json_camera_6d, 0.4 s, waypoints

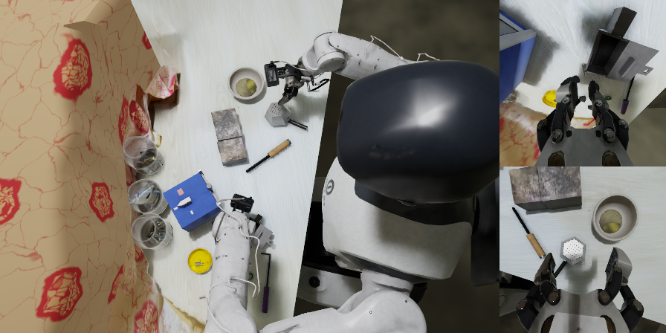R 94 -264 1181, -57 30 76, -15 -95 27, 100. L -43 234 1127, 0 27 96, 95 31 -8, 16. Camera 1206, 0 -27 -96
{"right": {"position": [0.094, -0.264, 1.181], "rotation": [-0.809, -0.036, -0.587, -0.151, -0.952, 0.266], "gripper": 0.100}, "left": {"position": [-0.043, 0.234, 1.127], "rotation": [0.316, -0.913, 0.256, 0.949, 0.305, -0.082], "gripper": 0.016}}

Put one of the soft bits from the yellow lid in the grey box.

{"right": {"position": [0.094, -0.264, 1.181], "rotation": [-0.809, -0.036, -0.587, -0.151, -0.952, 0.266], "gripper": 0.100}, "left": {"position": [-0.041, 0.250, 1.171], "rotation": [0.326, -0.909, 0.258, 0.945, 0.313, -0.093], "gripper": 0.017}}
